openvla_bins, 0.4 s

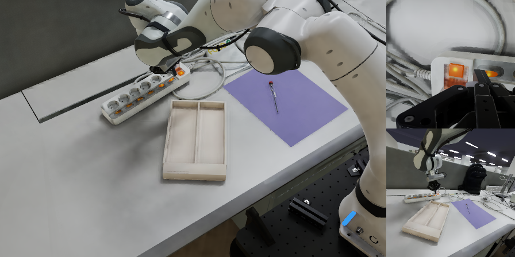R -67 -186 1502, 22 47 85, -73 66 -18, 0. Camera 1115, 0 -64 -77

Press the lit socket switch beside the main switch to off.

127 132 132 128 128 128 0
